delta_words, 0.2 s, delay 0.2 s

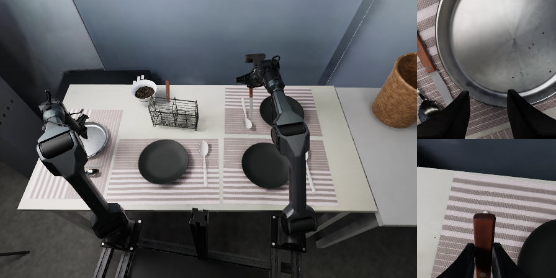R 187 776 772, -8 86 51, 99 4 10, 15. L -517 867 537, -1 100 4, 36 -4 93, 34. Camera 958, 0 85 53, 100 0 0

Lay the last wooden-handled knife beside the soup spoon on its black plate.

R right 33 down 81 away 1 tipnear 5 cw 2 tipright 2 close 15 L right 118 up 60 away 65 tipaway 6 cw 25 tipleft 6 open 10
